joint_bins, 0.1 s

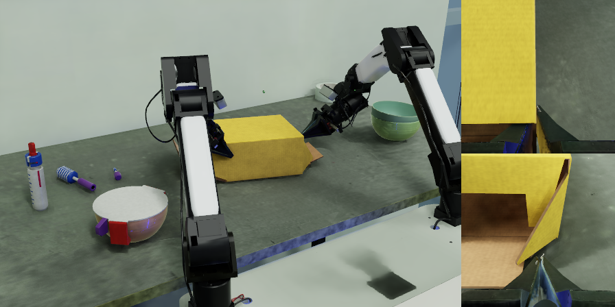R joints -15 134 99 -47 -61 -82, 481 -278 45, 26 83 -50, 95 -32 -3, 0. L joints -22 139 124 -73 42 86, 409 16 79, -24 -64 -73, -95 32 3, 3. Camera -640 667 592, 78 -49 -38, -53 -85 0

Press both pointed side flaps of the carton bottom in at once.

133 123 117 142 129 137 0 128 128 127 129 128 126 0
